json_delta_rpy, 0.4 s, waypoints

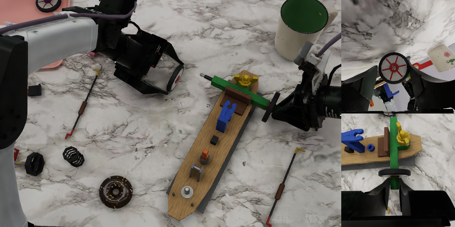R 299 -179 66, 34 80 -49, 87 -46 -15, 18. L 393 54 39, 14 -52 -84, 78 -46 41, 67. Camera 1 -1 697, 41 6 -91, 4 -100 -5

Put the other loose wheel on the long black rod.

{"right": {"position": {"x": -0.2, "y": -0.2, "z": -1.1}, "rotation": {"roll": -0.1, "pitch": 0.1, "yaw": -0.1}, "grip": 0.05}, "left": {"position": {"x": 4.2, "y": -41.0, "z": 24.6}, "rotation": {"roll": -9.1, "pitch": -1.3, "yaw": -1.3}, "grip": 0.63}}
